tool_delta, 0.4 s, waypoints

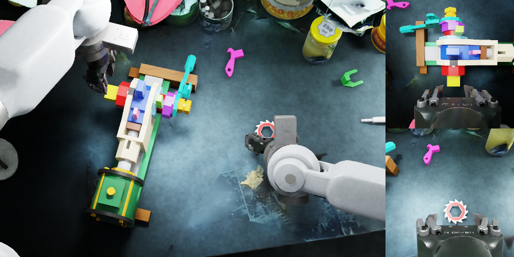R 177 1237 385, -1 86 51, 100 0 2, 74. L -182 1101 458, 2 100 -2, -23 -2 -97, 43. Camera 1278, 0 95 31, 100 0 0

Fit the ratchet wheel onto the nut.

R497502531499499500501 L500500500500500500499
